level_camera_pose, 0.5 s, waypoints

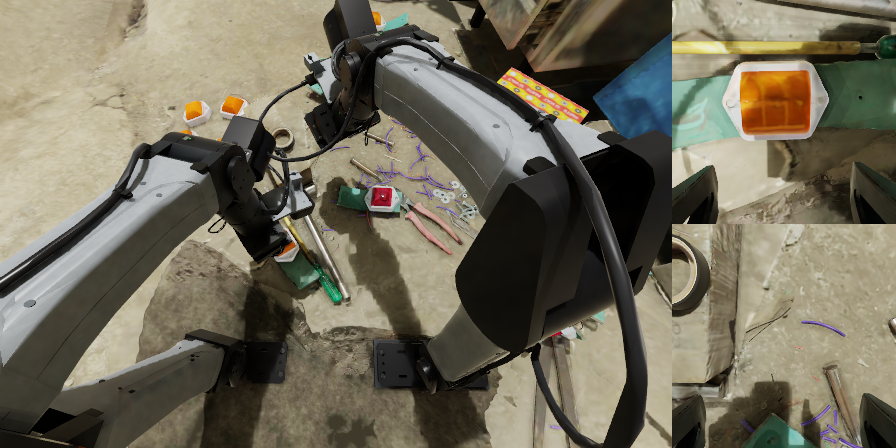R 2 412 363, -25 89 39, 84 -1 54, 77. L -124 473 160, 6 100 1, 58 -2 -82, 66. Camera 563, 1 93 37, 100 -1 0
R500603341475589539584499554077 L469618290506600501558498418066

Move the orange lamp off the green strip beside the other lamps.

R500601340473588539584501555077 L470618292506600504558500418065
